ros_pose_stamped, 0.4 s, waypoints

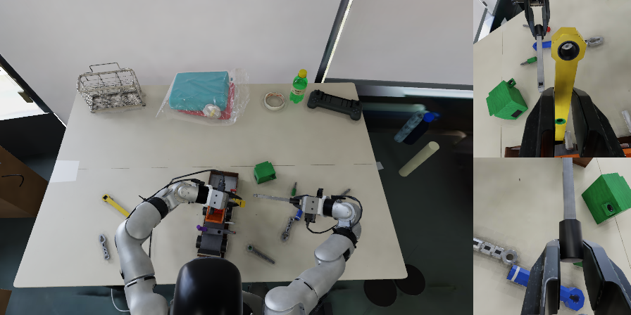R 330 -246 75, 40 72 -57, 89 -16 42, 18. L 318 -54 124, -4 -90 -43, -87 24 -43, 14. Camera -5 -37 995, 48 -2 -88, -3 -100 1
right_pose: {position: {x: 0.3303, y: -0.2458, z: 0.0747}, orientation: {x: -0.619, y: -0.636, z: -0.446, w: 0.120}}
right_gripper: {position: 0.0178}
left_pose: {position: {x: 0.3176, y: -0.0541, z: 0.1243}, orientation: {x: 0.417, y: -0.734, z: 0.454, w: 0.284}}
left_gripper: {position: 0.0140}

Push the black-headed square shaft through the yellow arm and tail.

right_pose: {position: {x: 0.3303, y: -0.2455, z: 0.0747}, orientation: {x: -0.619, y: -0.636, z: -0.445, w: 0.121}}
right_gripper: {position: 0.0000}
left_pose: {position: {x: 0.3267, y: -0.0384, z: 0.1218}, orientation: {x: 0.449, y: -0.722, z: 0.456, w: 0.264}}
left_gripper: {position: 0.0000}
